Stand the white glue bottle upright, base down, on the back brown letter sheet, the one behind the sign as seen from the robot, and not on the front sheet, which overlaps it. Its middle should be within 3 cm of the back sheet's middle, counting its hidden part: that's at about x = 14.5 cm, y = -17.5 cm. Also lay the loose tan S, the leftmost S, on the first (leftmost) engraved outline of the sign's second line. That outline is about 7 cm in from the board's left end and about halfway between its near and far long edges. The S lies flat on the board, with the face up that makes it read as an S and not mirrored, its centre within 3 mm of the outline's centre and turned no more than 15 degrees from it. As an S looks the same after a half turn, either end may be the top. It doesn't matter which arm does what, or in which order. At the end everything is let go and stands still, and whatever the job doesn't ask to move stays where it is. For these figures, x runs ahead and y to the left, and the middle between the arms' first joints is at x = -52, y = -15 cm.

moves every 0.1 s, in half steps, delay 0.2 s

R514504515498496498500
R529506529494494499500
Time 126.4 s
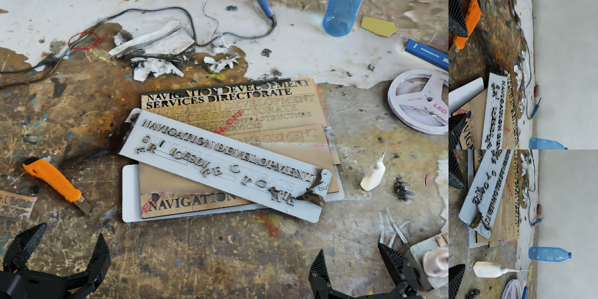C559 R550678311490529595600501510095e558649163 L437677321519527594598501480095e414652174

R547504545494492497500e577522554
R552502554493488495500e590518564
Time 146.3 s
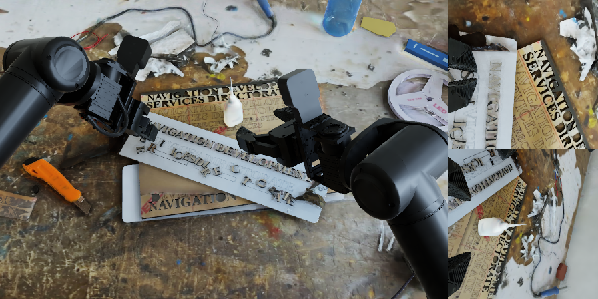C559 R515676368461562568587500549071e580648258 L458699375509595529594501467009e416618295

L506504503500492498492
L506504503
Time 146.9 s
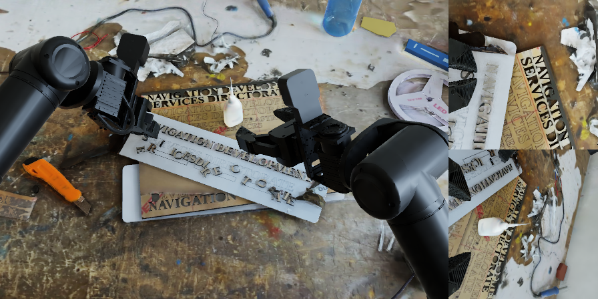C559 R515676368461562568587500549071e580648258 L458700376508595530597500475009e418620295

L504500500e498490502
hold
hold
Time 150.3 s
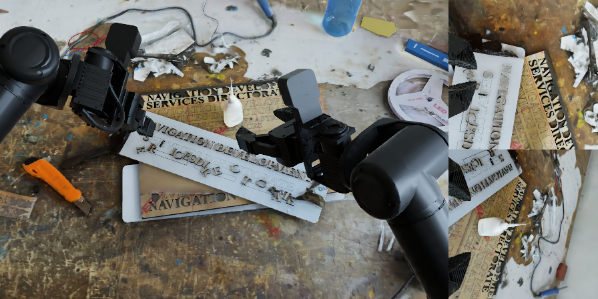C559 R515676368461562568587500549071e580648258 L457687369508595530597500475018e408619292

hold
hold
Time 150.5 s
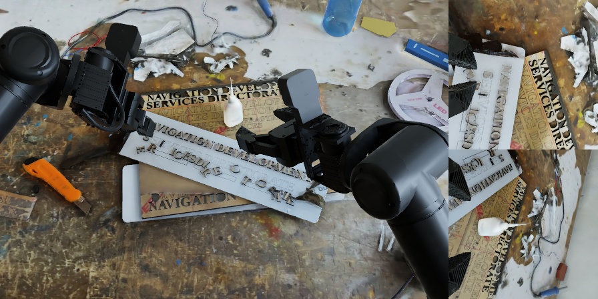C559 R515676368461562568587500549071e580648258 L457687369508595530597500475018e408619292

hold
hold
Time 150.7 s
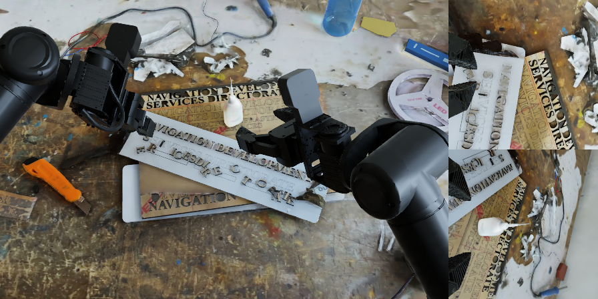C559 R515676368461562568587500549071e580648258 L457687369508595530597500475018e408619292

hold
hold
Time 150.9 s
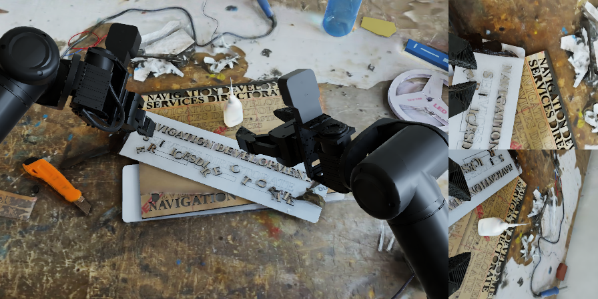C559 R515676368461562568587500549071e580648258 L457687369508595530597500475018e408619292

hold
hold
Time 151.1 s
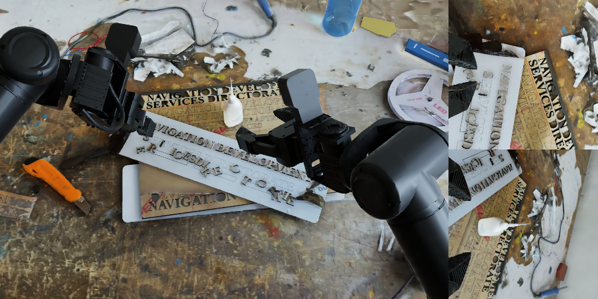C559 R515676368461562568587500549071e580648258 L457687369508595530597500475018e408619292

done
